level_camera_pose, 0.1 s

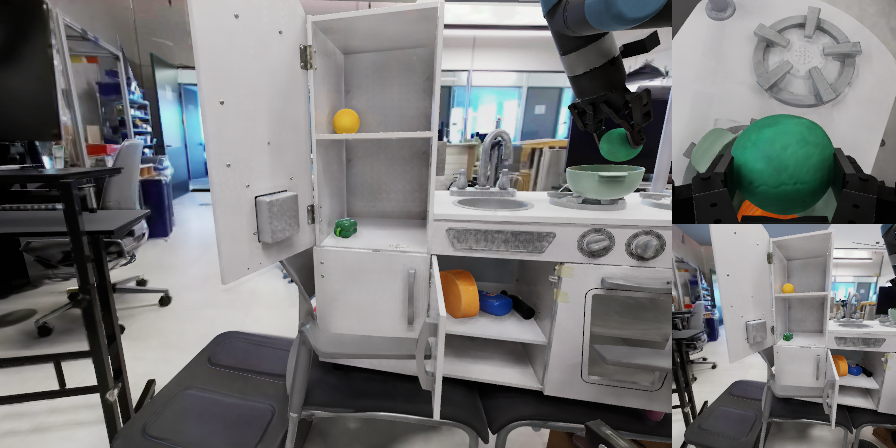R 532 16 636, 53 85 8, 16 -1 -99, 54. Camera 415, -1 25 97, 100 3 0
R633504409553585508516499401054

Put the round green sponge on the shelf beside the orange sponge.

R633503409553585508515500401014
